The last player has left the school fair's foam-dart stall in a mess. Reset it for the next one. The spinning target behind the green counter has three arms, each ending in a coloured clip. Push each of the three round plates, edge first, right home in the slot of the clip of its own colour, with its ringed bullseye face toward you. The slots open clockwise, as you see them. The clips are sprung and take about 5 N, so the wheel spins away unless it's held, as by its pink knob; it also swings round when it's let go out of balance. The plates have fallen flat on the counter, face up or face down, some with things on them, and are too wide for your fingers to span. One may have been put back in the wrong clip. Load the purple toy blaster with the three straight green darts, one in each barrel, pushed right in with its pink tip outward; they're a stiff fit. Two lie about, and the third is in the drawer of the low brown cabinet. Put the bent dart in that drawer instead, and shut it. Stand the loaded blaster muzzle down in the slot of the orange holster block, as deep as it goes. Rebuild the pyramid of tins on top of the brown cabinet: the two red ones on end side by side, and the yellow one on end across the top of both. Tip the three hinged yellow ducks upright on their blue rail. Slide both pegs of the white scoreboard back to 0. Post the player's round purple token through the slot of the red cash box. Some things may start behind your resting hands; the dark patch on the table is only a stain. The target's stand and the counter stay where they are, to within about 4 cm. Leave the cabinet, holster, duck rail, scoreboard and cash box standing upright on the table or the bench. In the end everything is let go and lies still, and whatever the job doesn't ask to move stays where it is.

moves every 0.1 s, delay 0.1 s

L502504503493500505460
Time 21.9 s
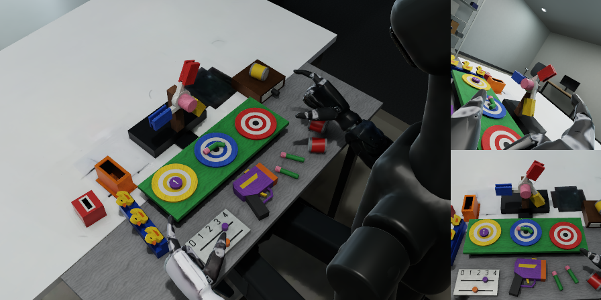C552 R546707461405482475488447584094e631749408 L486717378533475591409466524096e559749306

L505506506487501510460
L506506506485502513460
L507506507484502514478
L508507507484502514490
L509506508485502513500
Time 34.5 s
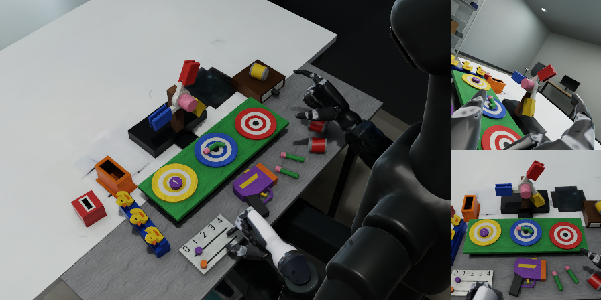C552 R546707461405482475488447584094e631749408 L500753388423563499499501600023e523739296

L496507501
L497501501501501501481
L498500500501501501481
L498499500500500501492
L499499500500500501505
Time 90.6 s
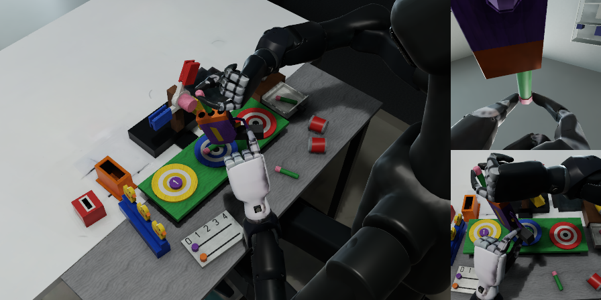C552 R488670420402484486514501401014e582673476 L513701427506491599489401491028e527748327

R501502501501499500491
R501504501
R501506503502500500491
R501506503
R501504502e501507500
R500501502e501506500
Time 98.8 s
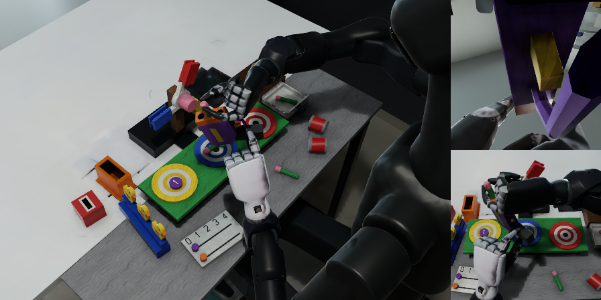C552 R490680423402487487512506401014e585681477 L513701426505490599489401491028e527748327

R504505503503510501491
R505508503500498499491
R506510503496486497491
R503511504495485497491
R499511503495490497491 L497500499
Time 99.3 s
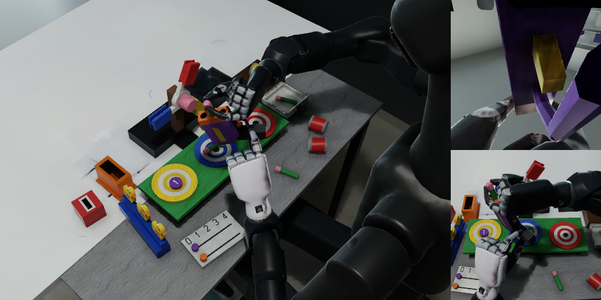C552 R491680423402485484515505401014e586682477 L514702427507491599490401492028e527748327

R500510502496491497491 L497499498
R501511501497490497491 L498499498
R501511500500498498491 L498498499
R501510500503506499491 L498498498
R503511500504508500491 L499498498
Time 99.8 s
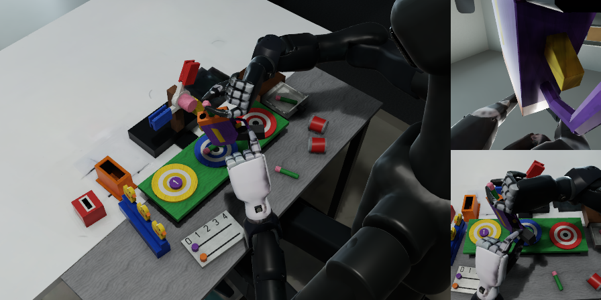C552 R490681423404485476524500403014e583684475 L513702427506492600489401493028e527748327

R505512501504508500491e514510506
R506514502503505498491
R506516502501502497491
R505517502501500497491
R505518502502500497491
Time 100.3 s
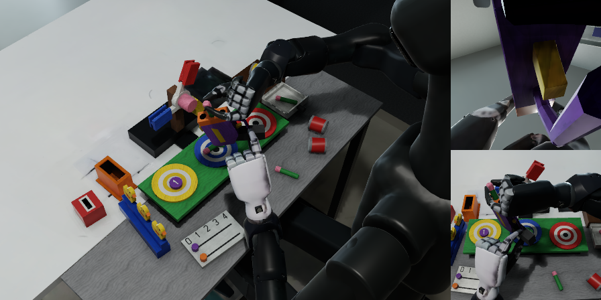C552 R491681423403483485515503401014e586685476 L514702427506492599489401492028e527748327

R504517502502500497491
R504516502502500497491 L498498500
R503516501502499497491 L498499500
R503516501502499497491 L498499500
R503516501502499496491 L498499500
R503516501502500496491 L498499500
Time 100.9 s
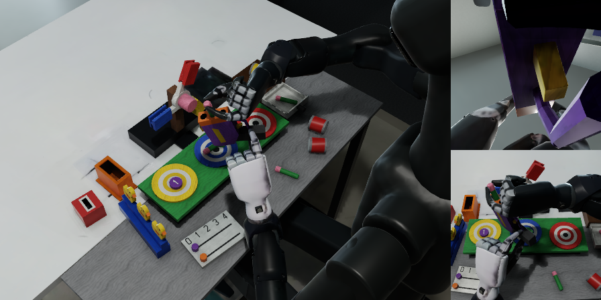C552 R491681424403482485515503401014e586686476 L514702427507492599489401493028e527748327

R503516501502500496491
R503516501502500496491
R503516501502499496491
R504517501502499496491
R504516501502499496491
R504516501502499496491
R504516500502499496491
R503513501504507497491
R503509501507515498491
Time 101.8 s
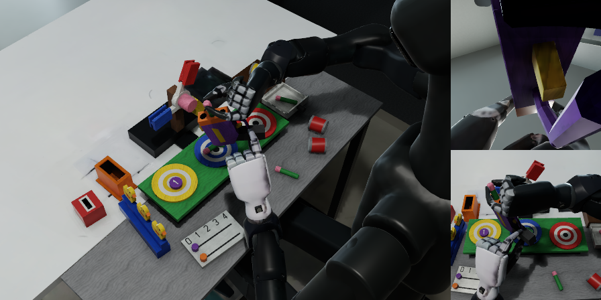C552 R491681424402482487512503401014e586686476 L513702427506492599489401493028e527748327

R506511502503502497491
R508513503498487496491 L503502500
R504515505496485495491 L501503501
R500513504497489496491 L499503501
R500510503497491496491 L498503501
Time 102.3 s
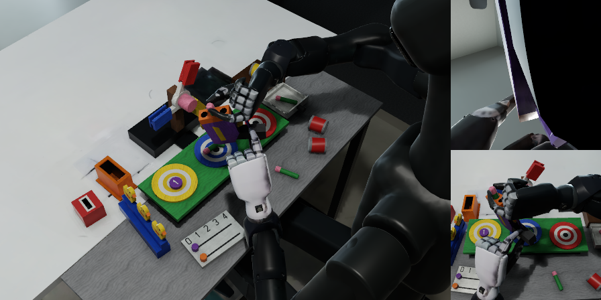C552 R493683424403484480519503402014e587686477 L514701427507490599490401491028e527748327

R500509502497491497491 L499503500
R500509502500498498491 L500503500
R500508502503506499491 L500502500
R502508502504510499491 L501502500
R505508504504510499491 L503502501
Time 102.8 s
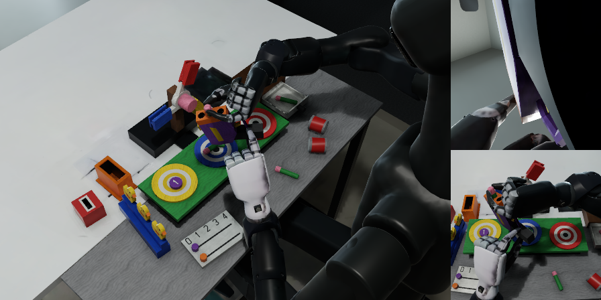C552 R491684423404484478522501402014e584686475 L513701427505491599489401491028e527748327

R505508504503505499491 L503502501
R505508504e507507502 L503501501
R503508503e504507500 L502501501
R503511502
R502509502
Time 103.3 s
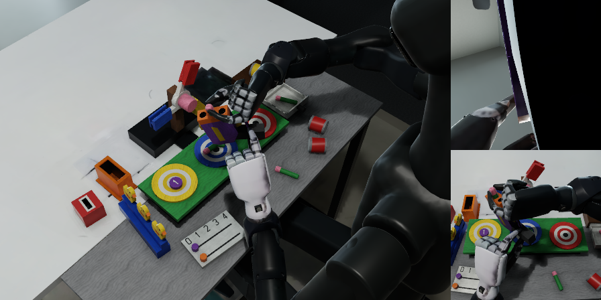C552 R492684424403484484516504401014e587687477 L513701427506491599489401491028e527748327

R502508502
R502507502
R502506502
R501504501
R501504501
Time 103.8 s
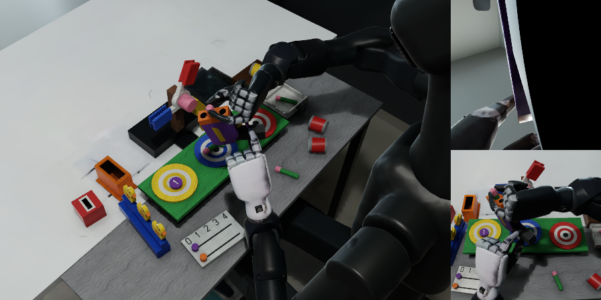C552 R493685424402485484515503401014e588688477 L514702427507492599489401492028e527748327

R501503500
R500503500
R500502500 L499499499
R500502500 L499499499
R500502500 L499498499
R500502500
R500502500
R500502500
R500502500
R500502500
R500502500500500500524
R500502500500500499524
R500503500500500499514
R498497501499501501505 L506502502
R498495501 L506503502
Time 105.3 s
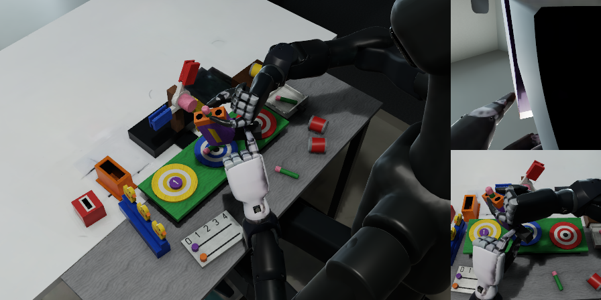C552 R493687424402487483517505402026e588688477 L512701426504491599489401491028e527748327

R498496501 L506502502
R498497500 L504502502
R499497500 L503502502
R500498500 L501502501
R501493500
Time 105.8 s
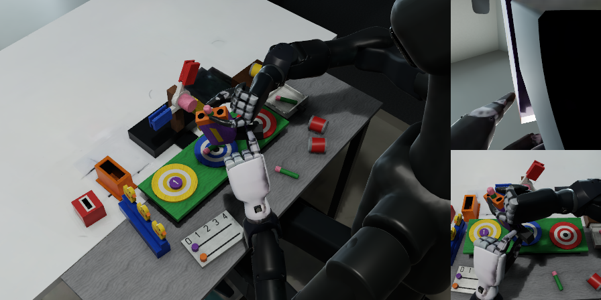C552 R493687424402487483516505401026e588688477 L513701426505491599489401491028e527748327

R503487500
R509481500 Le516505503
R513476501 Le520506503
R520483500500501499500 L497501499
R525492499500502498500 L499503500
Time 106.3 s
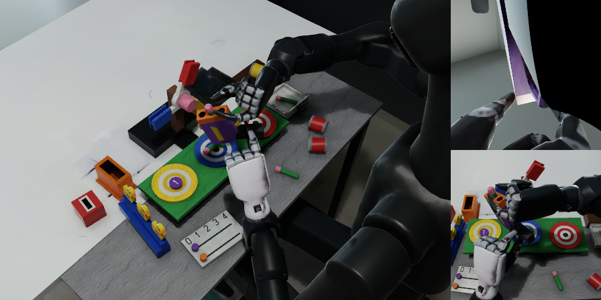C552 R497681423402487483516503401027e591685479 L513701426506490599489401491028e531749328

R529497498500502497500 L500502503497494499490
R529499499500502497500 L500502506495489499490e536508510
R532507501500503494500 L501499505497488498490e543508513
R535515502499504491500 L499499503498489497490
R536518503499505490500 L498500503497490498490
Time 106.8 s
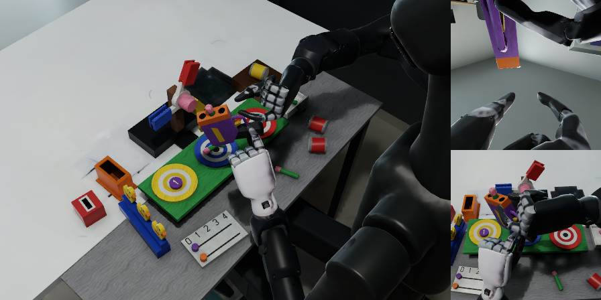C552 R510680421401493487513501401027e601683483 L513702429493496600490401495028e540751331

R532524505498506488496 L499500501498495499490e529502510
R529530507498506486500 Le526501508
R522527508499505488500 L498500499
R520527509498506487500
R519530509497508484500
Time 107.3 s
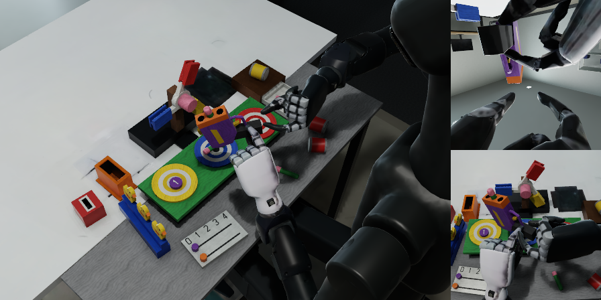C552 R523691422401512495505496400027e614683486 L512702429486497599488401496028e549752334

R515523506499506488500e514491503
R513522506499505488500e511489503 Le510500504
R512524509498507486500 Le510500504
R512526510498508485500
R513532509498508483500
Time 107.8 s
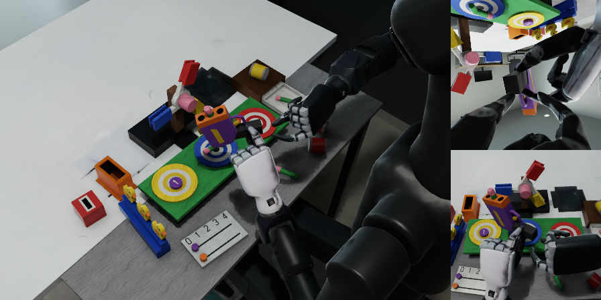C552 R530704425407536505491492401027e620682487 L512702429486498599489401496028e551752335

R512533509498508482500e502490502
R510533509497508482500e499488502
R506527511498508484500
R501523512498508486500
R502531512498508484500
